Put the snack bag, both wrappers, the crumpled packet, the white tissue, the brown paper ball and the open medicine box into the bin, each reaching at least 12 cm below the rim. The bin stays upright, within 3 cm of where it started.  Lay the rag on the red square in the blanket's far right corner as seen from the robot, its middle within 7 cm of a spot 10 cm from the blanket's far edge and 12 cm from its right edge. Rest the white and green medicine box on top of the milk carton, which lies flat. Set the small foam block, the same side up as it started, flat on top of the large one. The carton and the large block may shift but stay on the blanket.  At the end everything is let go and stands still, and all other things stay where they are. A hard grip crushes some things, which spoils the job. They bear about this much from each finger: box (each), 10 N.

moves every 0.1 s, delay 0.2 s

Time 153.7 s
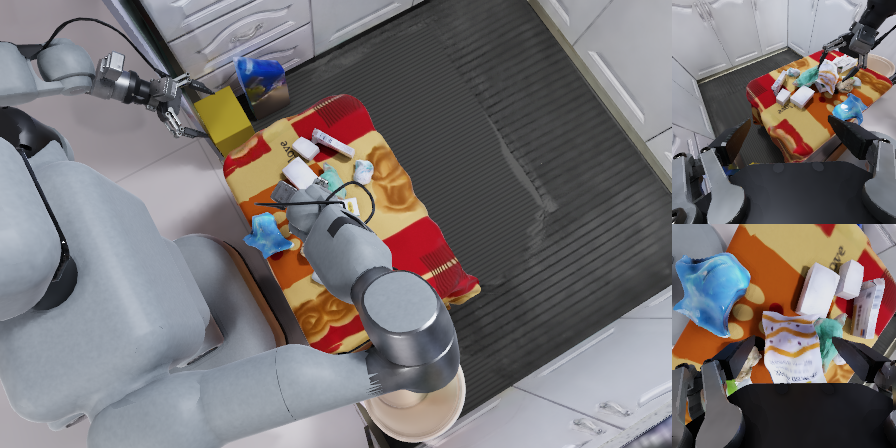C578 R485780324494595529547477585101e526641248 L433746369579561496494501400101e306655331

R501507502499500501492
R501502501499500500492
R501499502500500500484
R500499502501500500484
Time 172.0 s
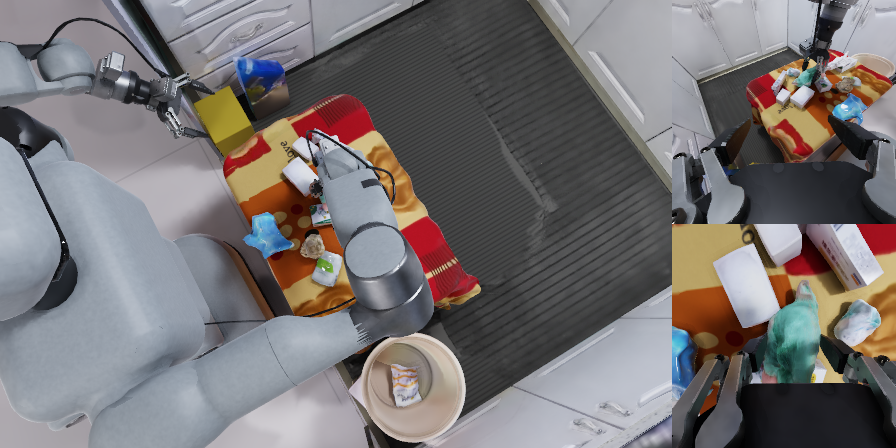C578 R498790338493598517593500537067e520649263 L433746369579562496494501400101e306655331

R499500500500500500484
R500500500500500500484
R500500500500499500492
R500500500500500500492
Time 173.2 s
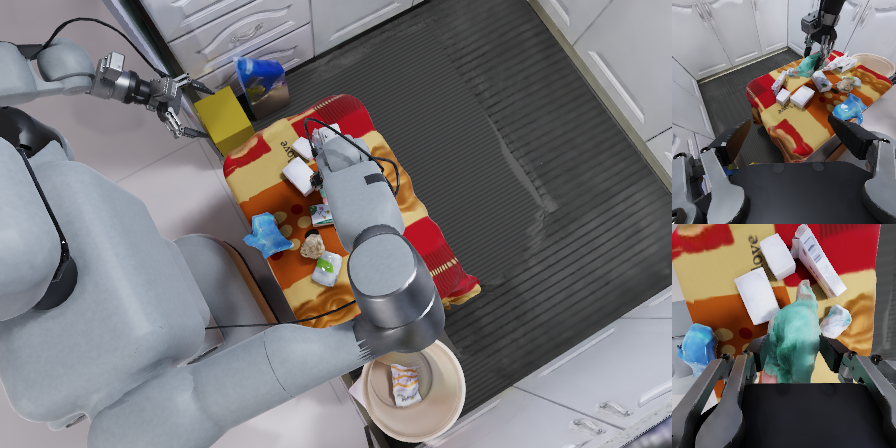C578 R498775338493598517593500537062e521640259 L433746369579562496494501400101e306655331

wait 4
R506476495
R512453490
R524448486
R527458481
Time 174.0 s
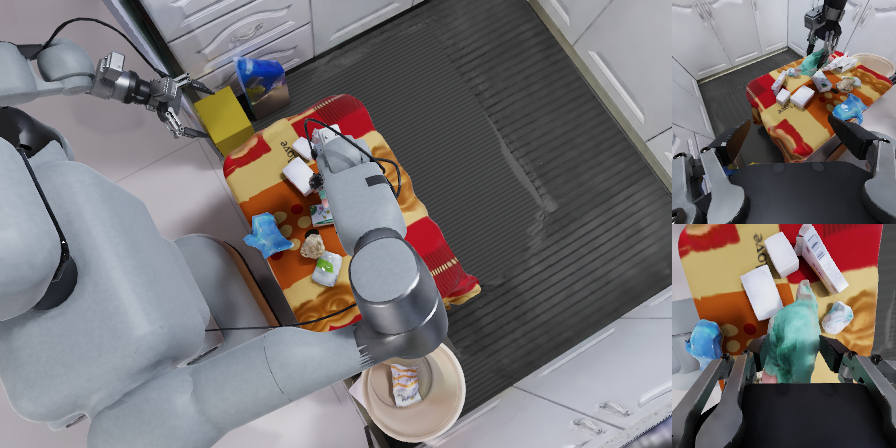C578 R499770335492598516593501537062e521636256 L433746369579562496494501400101e306655331

R530482476e497472480
R530499477e497482488
R530508474
R530509475
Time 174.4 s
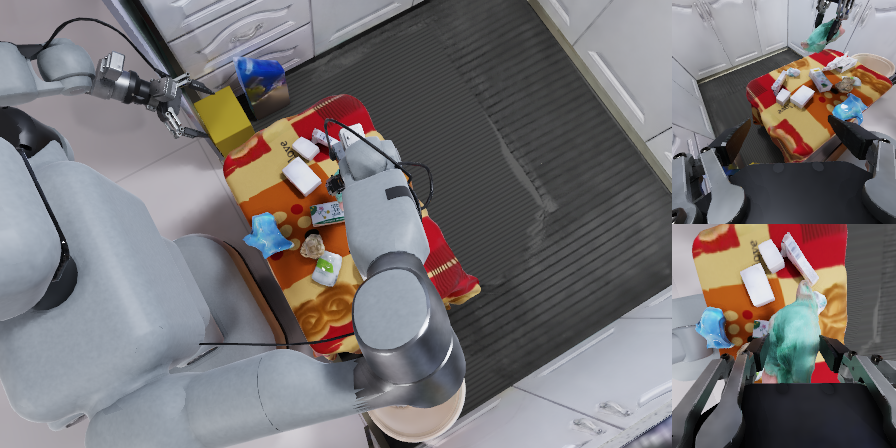C578 R509757329492598518593500537062e522624246 L433746369579562496494501400101e306655331

R530509477
R530510477
R529511477
R529511477
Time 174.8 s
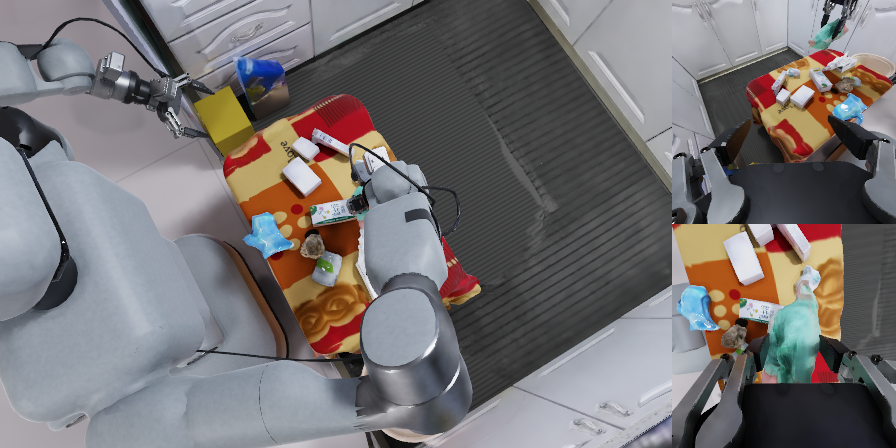C578 R520760319493598517593500538062e523623240 L433746369579562496494501400101e306655331

R529511477
R530511477
R530511477
R530511477
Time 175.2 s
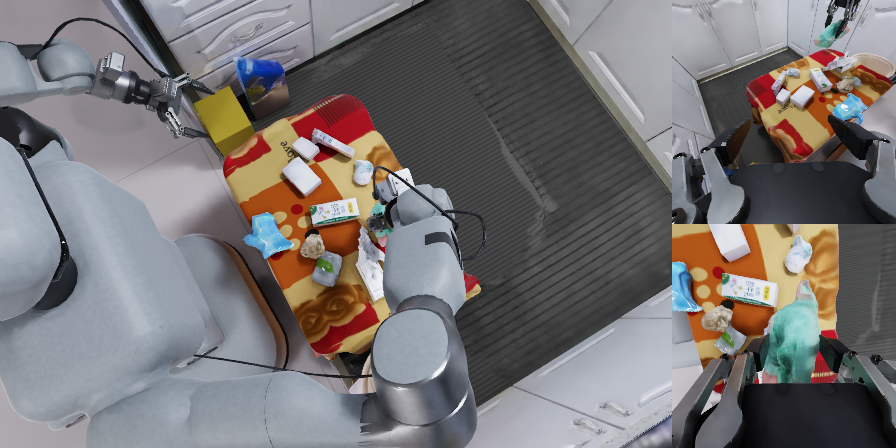C578 R531764310493598517593500538062e525624235 L433746369579562496494501400101e306655331

R530511477
R530512476
R530512476
R525520481
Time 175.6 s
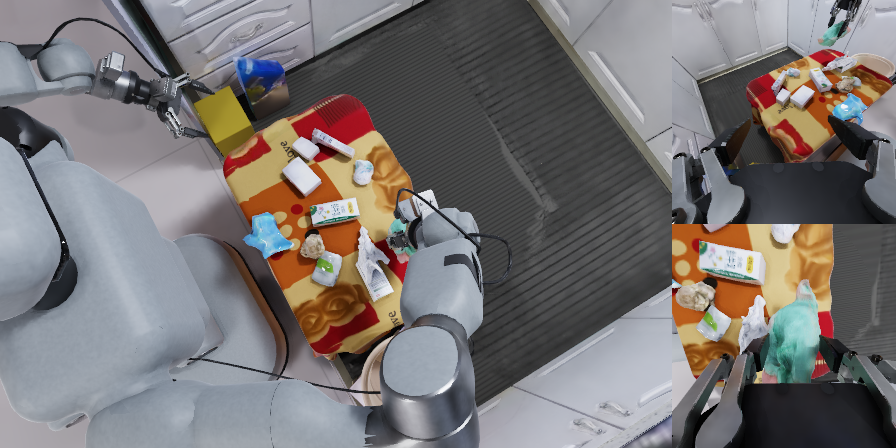C578 R543768301493598517593500538062e526627231 L433746369579562496494501400101e306655331

R519527486e507526494
R513529489e507527496
R509520493
R506515498
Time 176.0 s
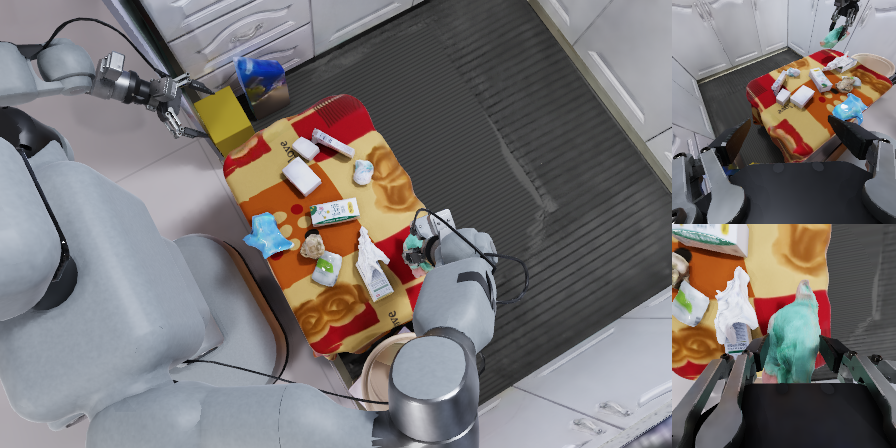C578 R551777294493598517593500537062e528634228 L433746369579562496494501400101e306655331

R503515499
R502515499
R502513500
R503510501
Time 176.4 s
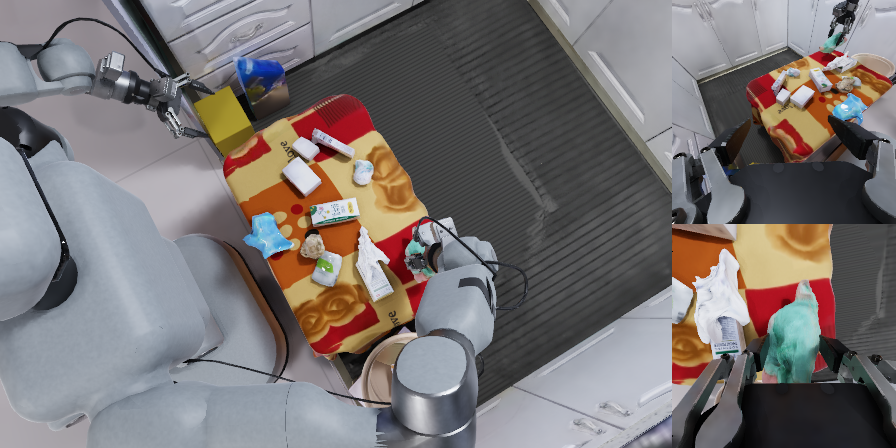C578 R553783292493598517593501537062e529639228 L433746369579562496494501400101e306655331

R502508501
R501504501
R501504501
R501505502
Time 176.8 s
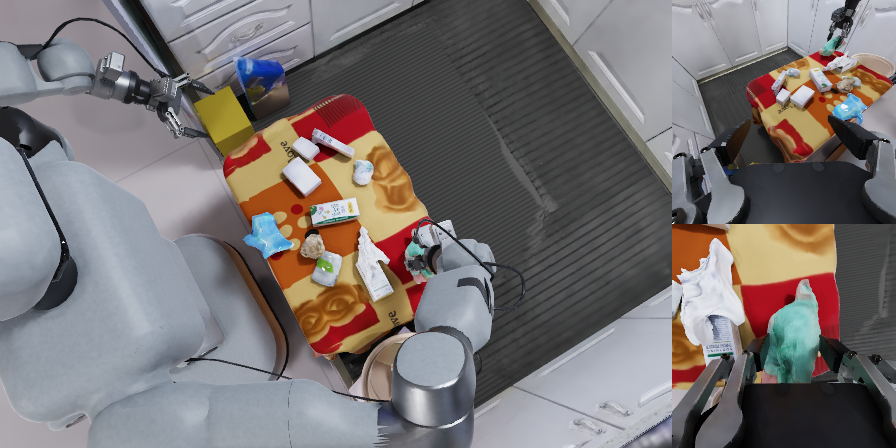C578 R554787292493598517593501537062e530642229 L433746369579562496494501400101e306655331

R500507502
R500507502e501509499
R500504501e501507498
hold
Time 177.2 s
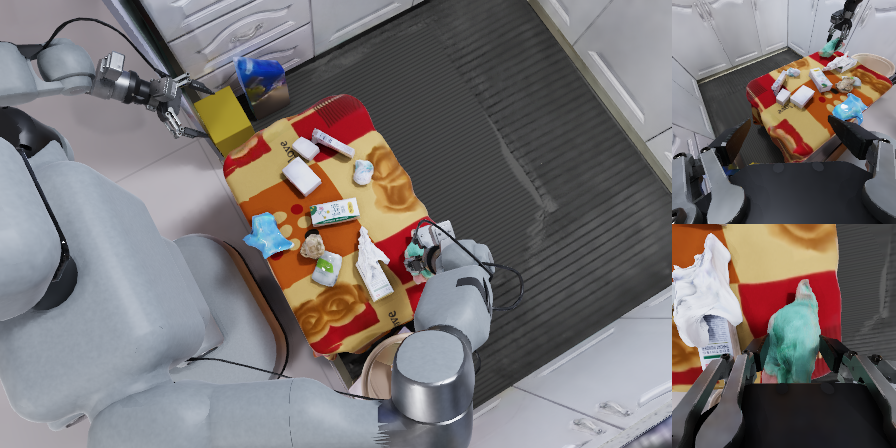C578 R554789292493598517593500537062e530644230 L433746369579562496494501400101e306655331

hold
hold
R501500500500500500526
R501501500500500500526
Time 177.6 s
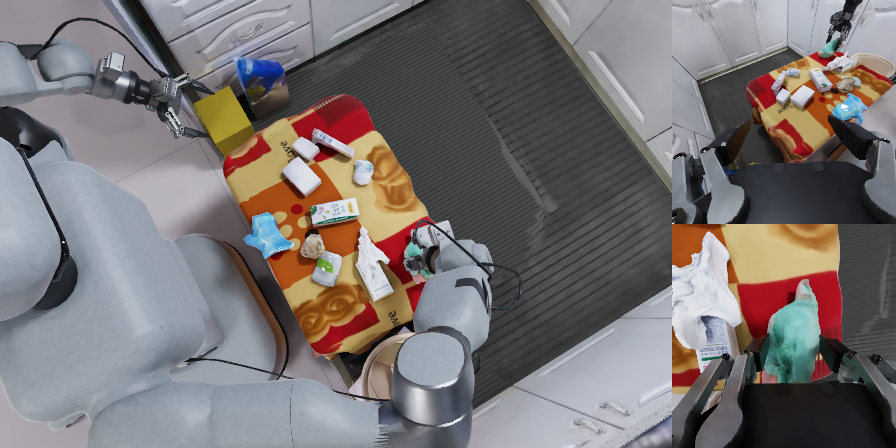C578 R553789292493598517593500537062e530645229 L433746369579562496494501400101e306655331

R501501500500500500520
R500500500500500500506
hold
hold
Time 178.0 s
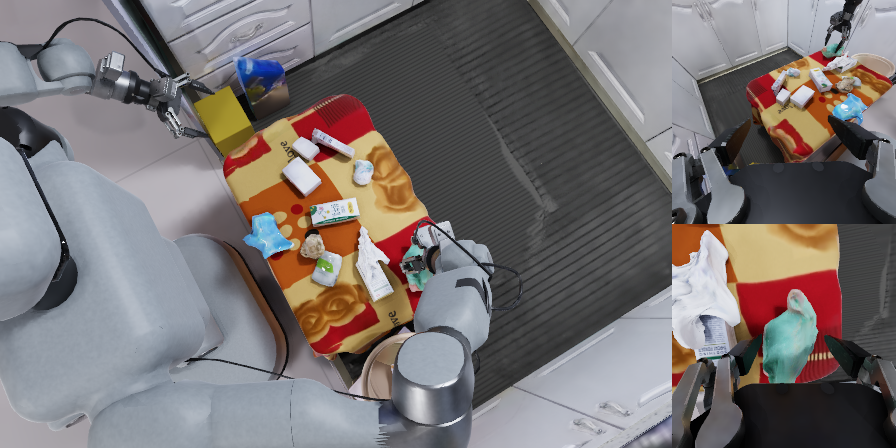C578 R554789292493598517593500537086e530645229 L433746369579562496494501400101e306655331

hold
R498475501500501500500
R496451502500502500500
R485456507501504500485
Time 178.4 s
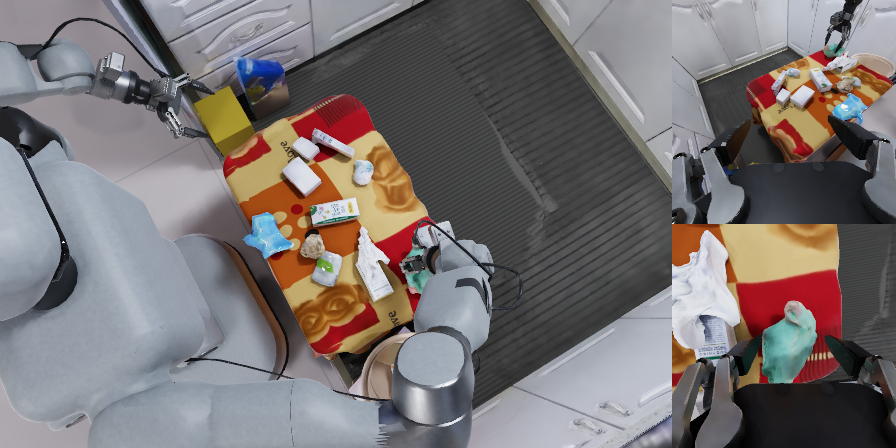C578 R553788292493598517593501537086e530644228 L433746369579562496494501400101e306655331

R470477509501505500485e498485482
R461491506500504502489e499494487
R461495508500503502500
R463498509500504500500
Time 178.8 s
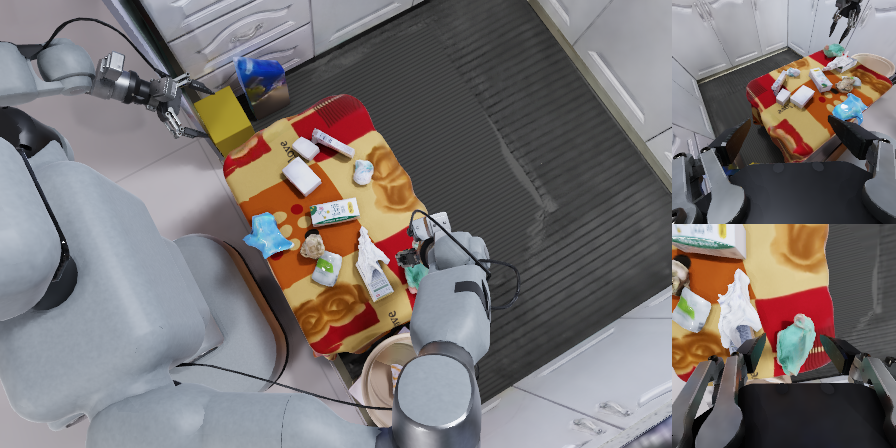C578 R547775294494598517595500531074e529635223 L433746369579562496494501400101e306655331

R461501508500504501500
R473501505
R479502504500501501500e498493511
R481502503500502500500e497490514
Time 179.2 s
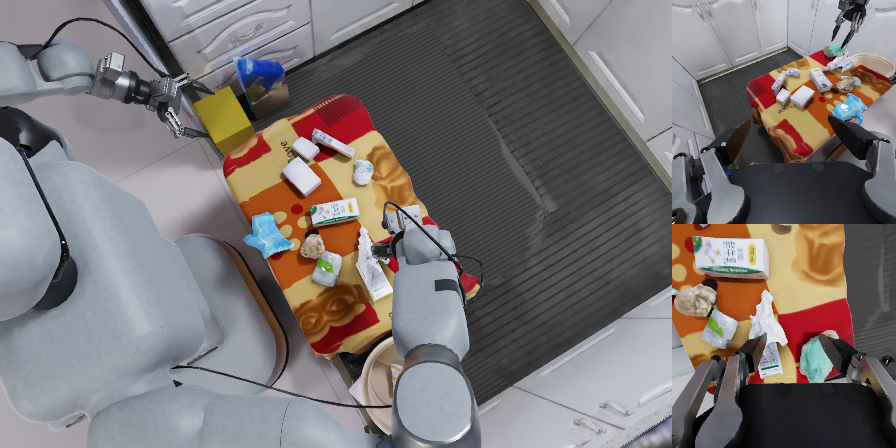C578 R533774297495598518597501525073e529633222 L433746369579562496494501400101e306655331

R480502502499501500500
R484502501499502500500
R487501502
R487501502e497491514
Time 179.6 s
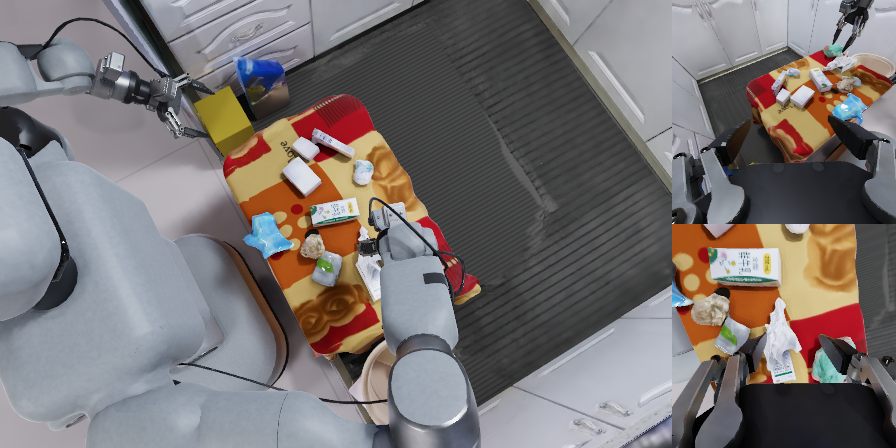C578 R527775299495598518598501522073e528631225 L433746369579562496494501400101e306655331

R490501502e495488518
R494501499499501499500
R496501499
R494501499
